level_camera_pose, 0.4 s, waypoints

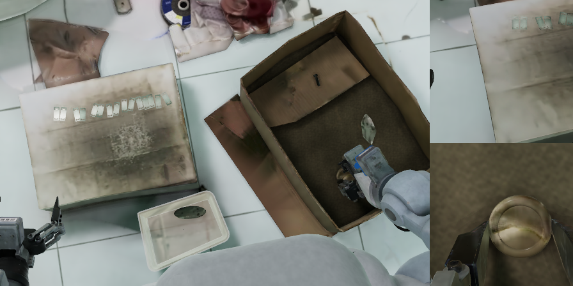R 287 1424 178, -17 95 25, 82 0 57, 41. L -331 1180 110, 0 56 83, 100 0 0, 101. Camera 1440, 0 98 17, 100 0 0
R572856294483595525582500557041 L417795277500556583600500500101

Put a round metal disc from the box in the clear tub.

R558825290485596522583500556028
